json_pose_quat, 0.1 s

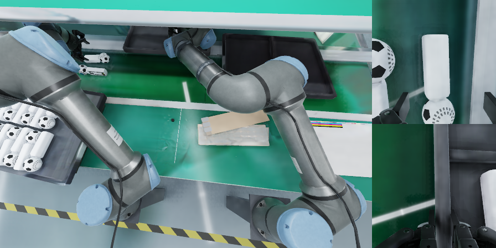R 822 159 31, 13 33 -93, 99 -1 14, 20. L 736 676 83, 40 -1 -92, 92 0 40, 88. Camera 82 5 760, 36 9 -93, 11 -99 -5
{"right": {"position": [0.822, 0.159, 0.031], "rotation": [0.070, -0.690, -0.700, -0.167], "gripper": 0.020}, "left": {"position": [0.736, 0.676, 0.083], "rotation": [0.146, 0.692, 0.693, 0.142], "gripper": 0.088}}

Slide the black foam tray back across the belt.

{"right": {"position": [0.822, 0.159, 0.032], "rotation": [0.074, -0.690, -0.700, -0.170], "gripper": 0.044}}
